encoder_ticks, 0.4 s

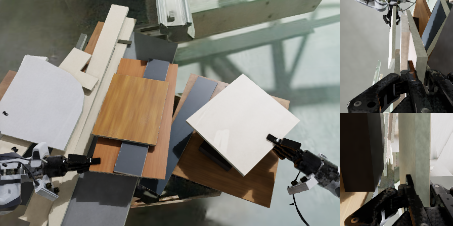R joints -57 24 5 -148 81 92 -83, 403 -392 90, 69 72 -2, 2 1 100, 19. L joints 17 35 8 -131 -67 82 68, 400 223 61, 0 -100 -3, -15 3 -99, 14. Camera 194 -11 913, 39 -5 -92, -12 -99 0
1402,2316,2102,366,2968,3098,1105,19,2247,2448,2139,560,1282,2977,2819,14

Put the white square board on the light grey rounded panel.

1399,2312,2103,366,2969,3080,1107,0,2247,2448,2139,560,1282,2977,2819,0
